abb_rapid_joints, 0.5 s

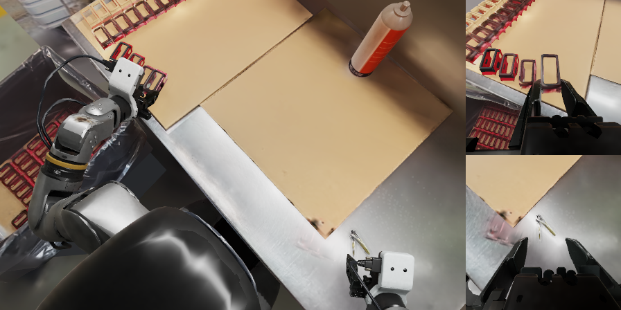R joints -87 -87 135 -16 81 -11 6, 254 -197 40, 45 38 -80, 64 -77 -1, 61. L joints 29 34 49 -31 -48 60 -5, 177 367 53, 71 26 -65, 35 -94 1, 27. Camera 90 7 693, 18 19 -96, 73 -68 0
T_ROB_R: MoveAbsJ [-87.1,-86.6,135.4,-16.0,80.9,-10.9,5.9], vmax, fine, tool0;
T_ROB_R: g_MoveTo 61.3;
T_ROB_L: MoveAbsJ [28.5,33.6,49.2,-30.7,-47.6,59.8,-4.9], vmax, fine, tool0;
T_ROB_L: g_MoveTo 27.5;

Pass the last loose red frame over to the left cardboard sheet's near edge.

T_ROB_R: MoveAbsJ [-77.8,-78.3,129.2,-6.4,80.2,-15.1,8.2], vmax, fine, tool0;
T_ROB_R: g_MoveTo 61.6;
T_ROB_L: MoveAbsJ [27.5,32.2,42.6,-24.5,-41.5,51.6,-7.2], vmax, fine, tool0;
T_ROB_L: g_MoveTo 13.7;
